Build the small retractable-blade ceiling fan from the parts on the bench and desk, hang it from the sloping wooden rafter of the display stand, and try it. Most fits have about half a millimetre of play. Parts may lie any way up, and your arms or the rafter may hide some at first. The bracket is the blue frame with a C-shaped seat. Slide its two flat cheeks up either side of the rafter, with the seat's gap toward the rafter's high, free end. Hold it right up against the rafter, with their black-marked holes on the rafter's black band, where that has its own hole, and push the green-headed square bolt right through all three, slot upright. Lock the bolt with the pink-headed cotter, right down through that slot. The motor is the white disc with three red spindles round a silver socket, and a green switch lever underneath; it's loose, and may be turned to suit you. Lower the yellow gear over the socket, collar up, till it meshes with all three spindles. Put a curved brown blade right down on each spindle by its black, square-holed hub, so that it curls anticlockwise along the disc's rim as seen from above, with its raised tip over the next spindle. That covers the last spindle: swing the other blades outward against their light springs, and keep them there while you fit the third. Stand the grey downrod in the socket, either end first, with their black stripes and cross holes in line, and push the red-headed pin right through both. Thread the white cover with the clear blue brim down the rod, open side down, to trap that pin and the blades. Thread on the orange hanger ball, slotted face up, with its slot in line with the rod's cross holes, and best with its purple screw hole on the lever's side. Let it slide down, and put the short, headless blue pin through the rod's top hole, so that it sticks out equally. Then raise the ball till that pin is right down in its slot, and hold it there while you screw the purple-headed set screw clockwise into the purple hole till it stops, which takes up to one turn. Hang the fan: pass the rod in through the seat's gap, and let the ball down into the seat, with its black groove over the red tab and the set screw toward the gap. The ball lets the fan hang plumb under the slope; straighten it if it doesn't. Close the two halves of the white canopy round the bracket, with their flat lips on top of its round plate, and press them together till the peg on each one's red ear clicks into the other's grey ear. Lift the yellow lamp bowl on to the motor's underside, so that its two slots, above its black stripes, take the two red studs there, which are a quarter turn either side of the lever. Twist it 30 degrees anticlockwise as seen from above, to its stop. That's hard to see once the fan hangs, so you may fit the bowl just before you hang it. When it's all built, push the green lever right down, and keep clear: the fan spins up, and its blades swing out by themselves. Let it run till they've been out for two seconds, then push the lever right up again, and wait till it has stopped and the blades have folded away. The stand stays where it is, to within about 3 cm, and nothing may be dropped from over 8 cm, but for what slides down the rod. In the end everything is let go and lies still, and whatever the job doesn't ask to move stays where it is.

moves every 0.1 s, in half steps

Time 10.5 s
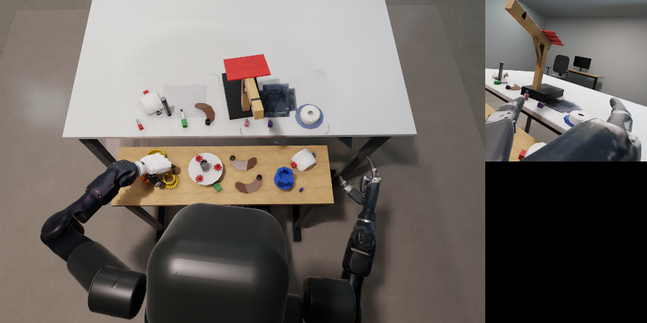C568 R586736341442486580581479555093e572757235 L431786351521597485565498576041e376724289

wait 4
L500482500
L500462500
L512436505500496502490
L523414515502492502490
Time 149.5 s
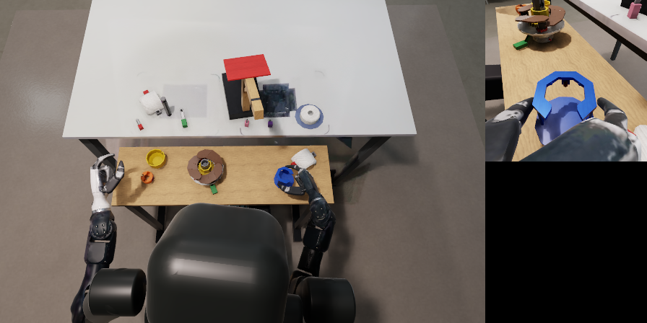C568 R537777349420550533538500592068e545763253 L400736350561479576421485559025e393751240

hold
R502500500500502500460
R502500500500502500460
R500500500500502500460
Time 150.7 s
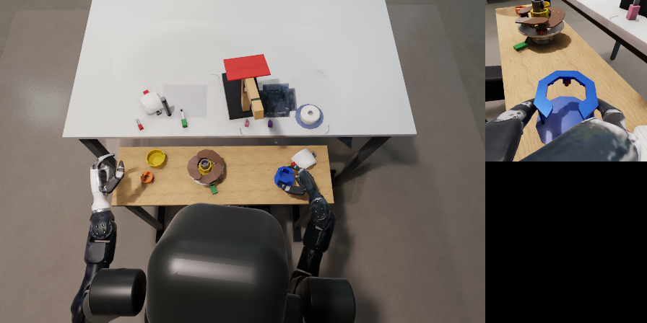C568 R537775348420550533539501592057e544763253 L400736350561479576421485559025e393751240

R498442502509498487490
R496434506521496477490e485500511
R490432507525494473490e481500511
R484432507525494473490
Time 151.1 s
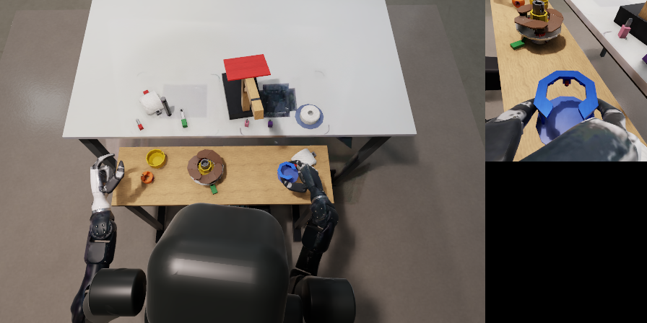C568 R537764349428558538536484592057e543763255 L400736350561479576421485559026e393751240

R480434507527492473490
R482438507526492471490
R486444509526494471490
R486444509526494471490
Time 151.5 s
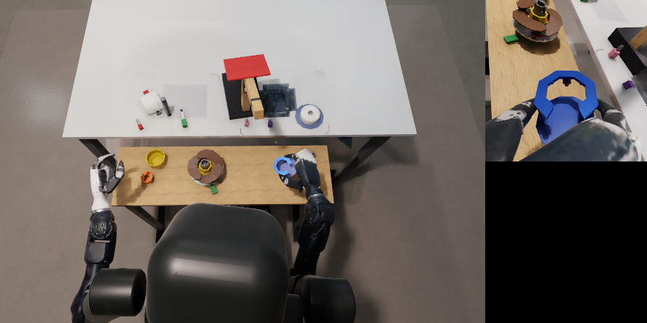C568 R534753350438564545526463589057e543762256 L400736350561479576421485559026e393751240

R486446509524494471490
R486448509526494471490
R486450509526494471490
R484454509526494469490
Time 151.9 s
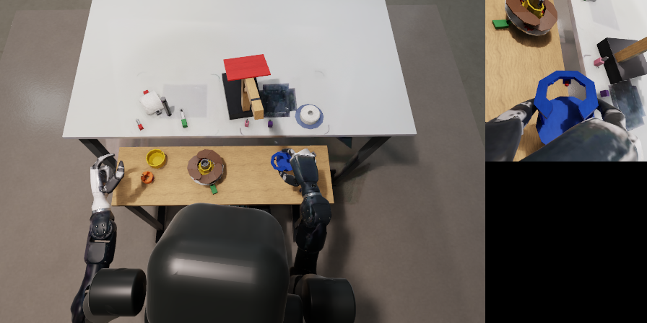C568 R531745351451568554514444582057e544762257 L400736350561479576421485559026e393751240

R484456509526494469490
R484458509526492471490
R486460509524492471490
R486462509524494471490
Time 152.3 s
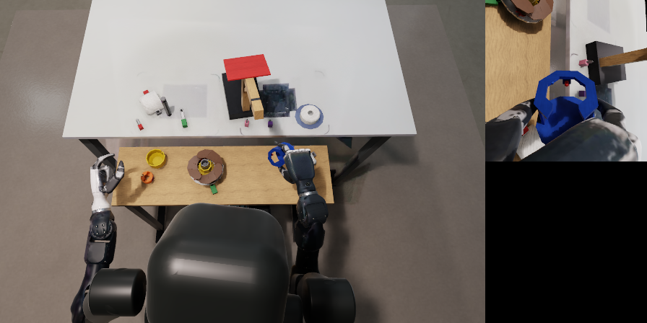C568 R529737353462567564497430572057e547762259 L400736350561479576421485559026e393751240

R484462509526494471490
R482464509526494471490e541494514
R484468509524494469490e551492513
R490472509524494469490
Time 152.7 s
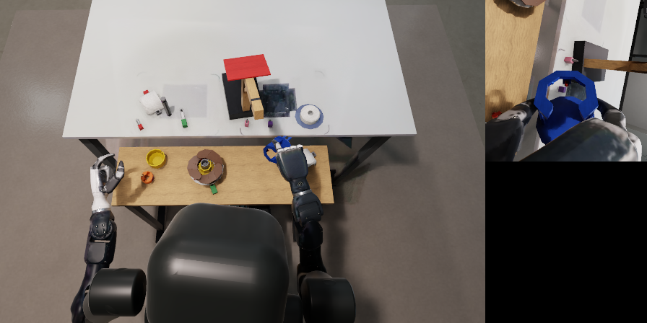C568 R526731355473562574479422558057e553761261 L400736350561479576421485559026e393751240

R493474510526494469490
R486478509524492469490
R484480509522494469490e555484519
R485480511524494469490e561482523
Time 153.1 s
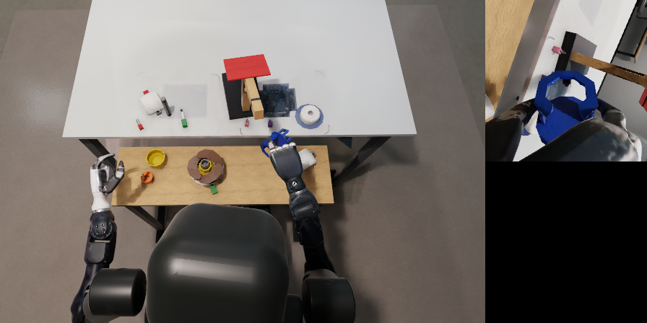C568 R522727356482554583460419544057e559759263 L400736350561479576421485559026e393751240

R491480511526494467490
R495484512524494469490
R489488511524494471490
R487488511524494469490e547478526
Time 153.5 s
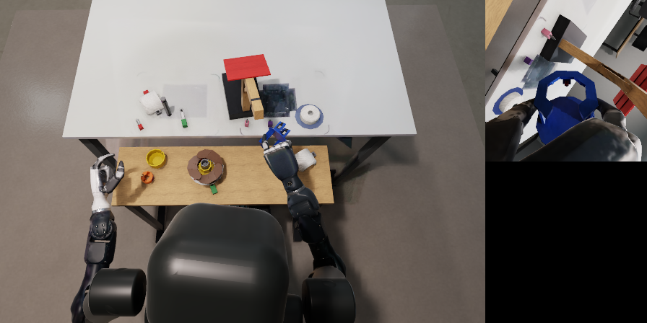C568 R520724358489541590443423528057e566757266 L400736350561479576421485559026e393751240

R485492511522494469490e550474527
R493488512524494467490
R493488512524494469490
R489492513524494469490
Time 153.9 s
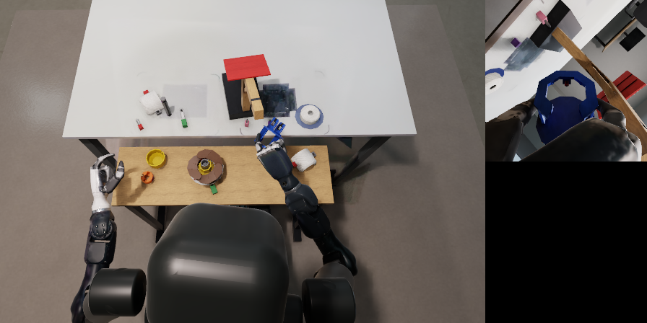C568 R518723360493528596426434514057e573753271 L400736350561479576421485559026e393751240

R487496513524494471490
R487498511524494471490
R489498511524494471490e529476524
R491498513524494471490e529474526
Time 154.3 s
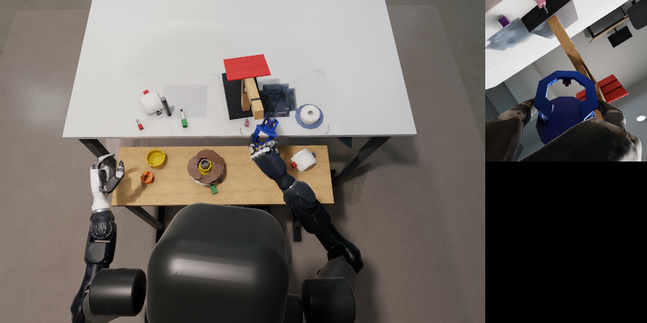C568 R514723361493513599414449501057e577750274 L400736350561479576421485559026e393751240

R493498514524496469490
R493498514524496469490
R493498510515496481490
R495496510515496483490
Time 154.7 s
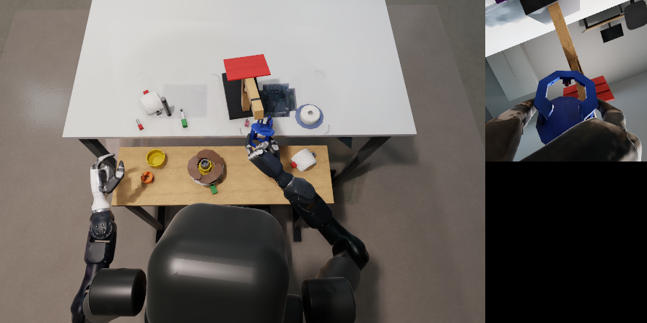C568 R512724363492501600406466493057e580747278 L400736350561479576421485559026e393751240

R493498510519496479490
R494500508515496483490
R495498510517496481490
R491498511521496475490
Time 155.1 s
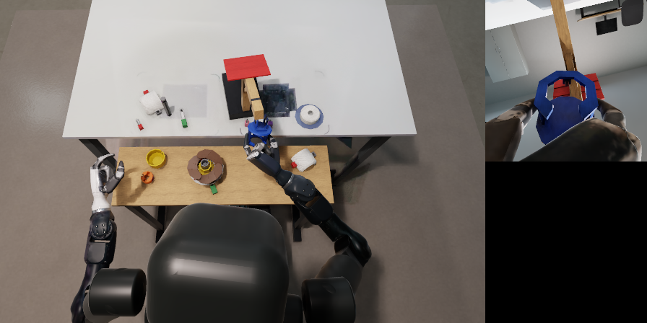C568 R511724364488491599403481487057e581745280 L400736350561479576421485559026e393751240

R494498508515496481490
R500494506508498494490
R502494504
R500496502e508490508
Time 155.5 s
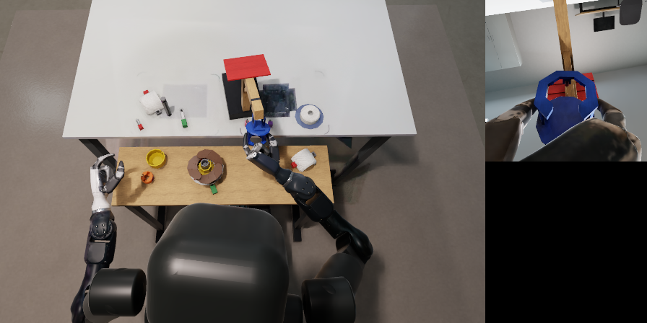C568 R510724365487487598402487485057e582744282 L400736350561479576421485559026e393751240

R498496500e508492508
R502496502
R502496502
hold
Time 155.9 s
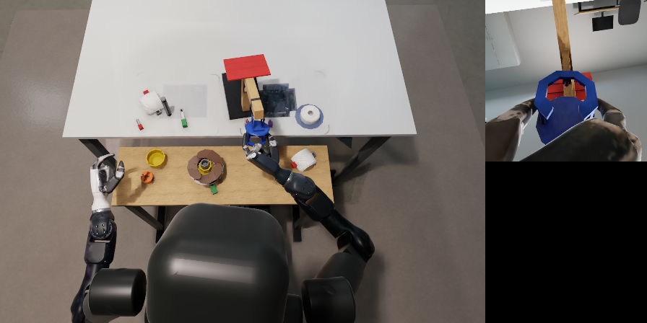C568 R510724365486487598402487484057e583743283 L400736350561479576421485559026e393751240

hold
R498496506509498487490
R495494510519496475490
R495480512515496481490
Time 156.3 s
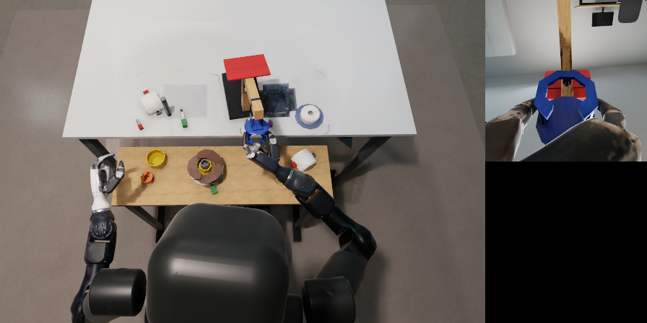C568 R510723366484481597401497483057e584741285 L400736350561479576421485559026e393751240

R495466512506498494490
R494476506e513474523
R496488502e513480515
hold
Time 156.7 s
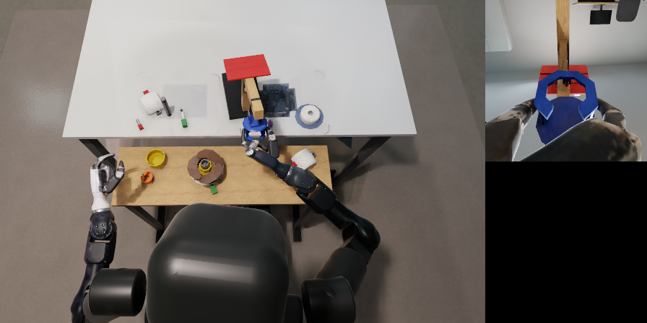C568 R509720367483480596402499482057e586737288 L400736350561479576421485559026e393751240

hold
hold
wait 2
R504494500500502498490
R504490500502504496490
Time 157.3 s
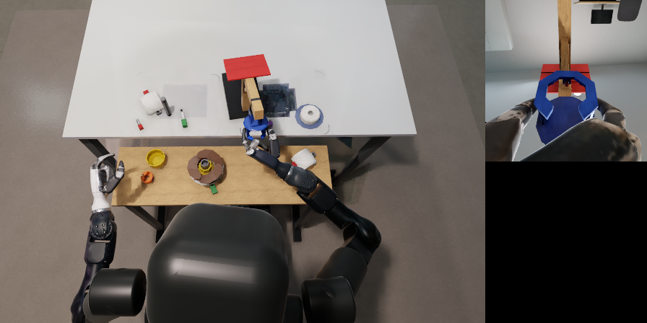C568 R509719368484480597401500483057e586737289 L400736350561479576421485559026e393751240

R502492500
Re506490504
hold
hold
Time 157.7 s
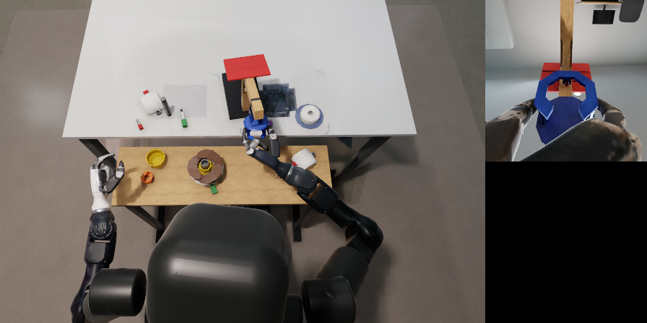C568 R510718368484479597401501484057e587735289 L400736350561479576421485559026e393751240

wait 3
R500496500
R500490500
R500490502
R500492502
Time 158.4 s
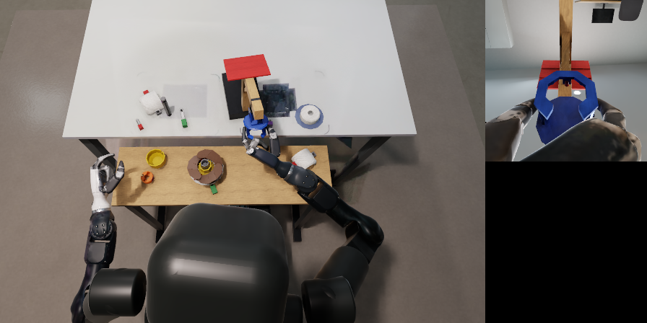C568 R509717367484479596401501484057e587735290 L400736350561479576421485559026e393751240

R500494504
R500494502e511482511
R500492502e511480513
R502490504
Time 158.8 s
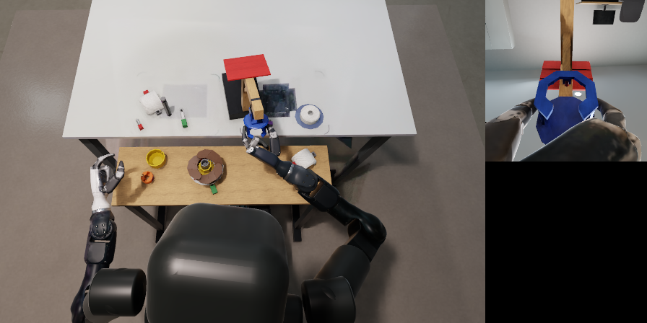C568 R510716368484480597401501484057e588732291 L400736350561479576421485559026e393751240

R500488504
R498488504
R498492502
R498494500
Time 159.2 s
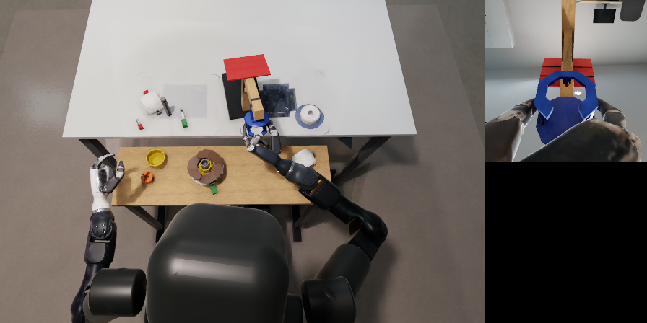C568 R510715369484479597401501484057e589731292 L400736350561479576421485559026e393751240

hold
hold
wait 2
R496492502
R496486504
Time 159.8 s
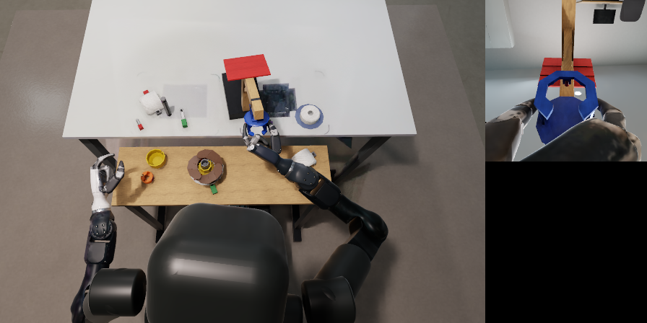C568 R510714369484479597401501484057e589731293 L400736350561479576421485559026e393751240

R498480506
R498478506
R498478506
R498478506
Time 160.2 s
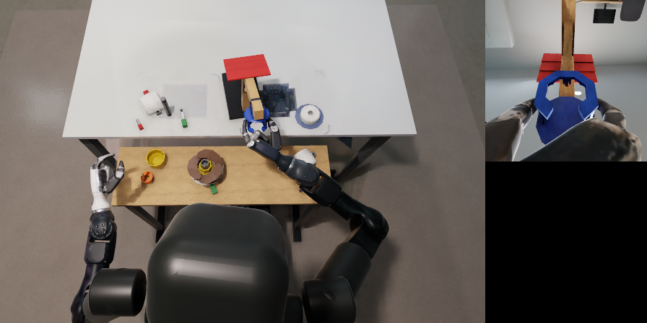C568 R510710370484480597401501484057e589729294 L400736350561479576421485559026e393751240

R498486504
R500494502
Re504492504
hold
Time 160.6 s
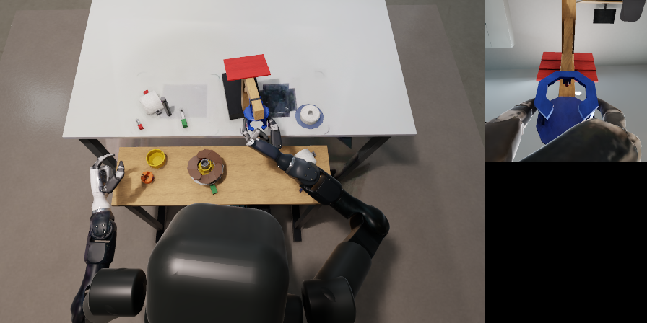C568 R510710371484480597401502484057e589728295 L400736350561479576421485559026e393751240

R500496500
hold
hold
R500498502
R498500502
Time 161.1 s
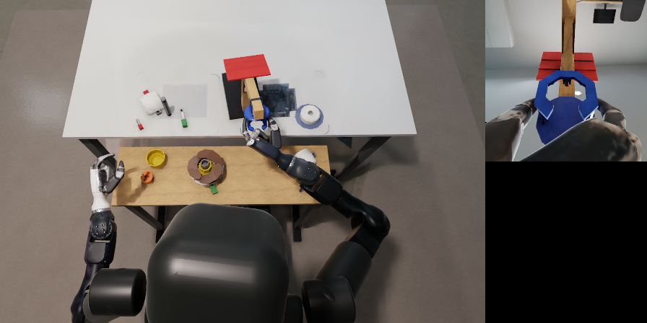C568 R510710371484480597401502484057e589727295 L400736350561479576421485559026e393751240

R498500504
R500500506
R500500506
hold
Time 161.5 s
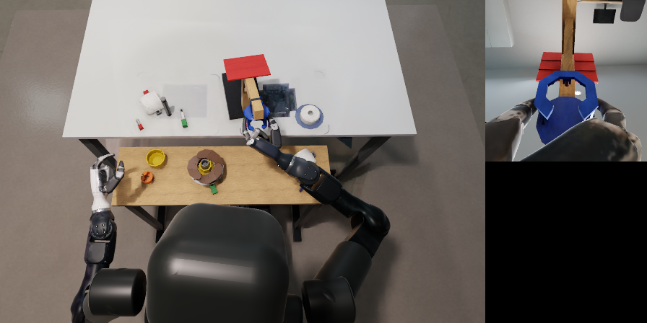C568 R510710371484480597401502484057e589727296 L400736350561479576421485559026e393751240

hold
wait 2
L519510515503502516500
L536518528506504530500
L542518534508506534500
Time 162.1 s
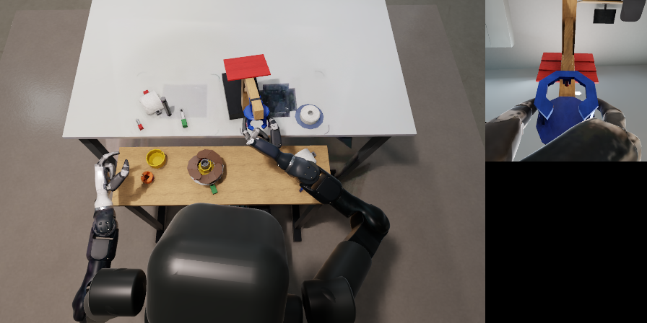C568 R510710371484480597401502484057e589727296 L404738353565487575425472560026e393752243

L542516532508506536500
L536512530508506536500
L533510526510506536500
L531508524510506536500e500502532
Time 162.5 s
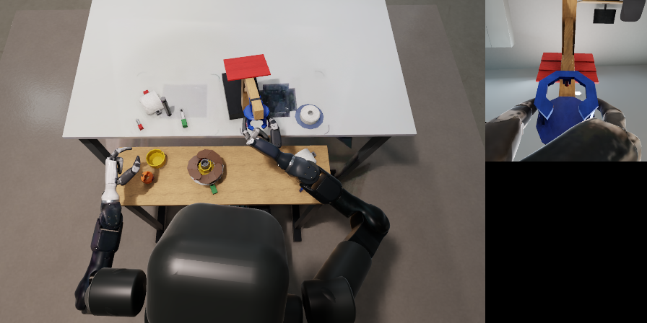C568 R510710371484480597401502484057e589727296 L411741358569501572438450560026e393752249

L529508524508506536500
L529508522508506536500
L531508520508506538500
L527506521508506538500
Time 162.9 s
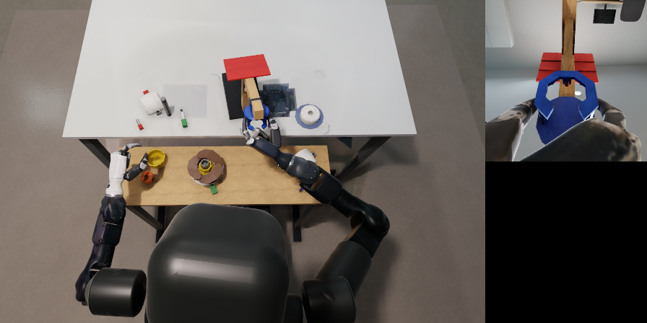C568 R510710371484480597401502484057e589727296 L418744361570516570456433560026e392751255

L527506521508506538500
L525506521508508538500e470476534
L525506519508508536500e466472534
L523506519508506540500
